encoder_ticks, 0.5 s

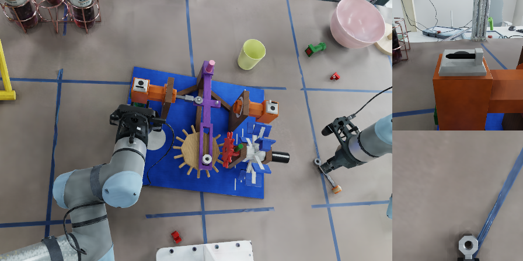R joints 30 -92 108 -70 113 42, 315 -399 20, -8 -3 -100, 41 -91 -1, 14. L joints -16 -115 -80 -146 -44 -60, 511 164 50, 86 -15 -49, -17 -99 1, 37. Camera 152 199 850, 32 -22 -92, -8 -98 20
2392,1006,3282,1257,3338,2531,14,1868,739,1135,390,1547,1364,37

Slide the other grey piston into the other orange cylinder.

2407,996,3329,1215,3347,2520,0,1903,807,1006,466,1547,1330,40
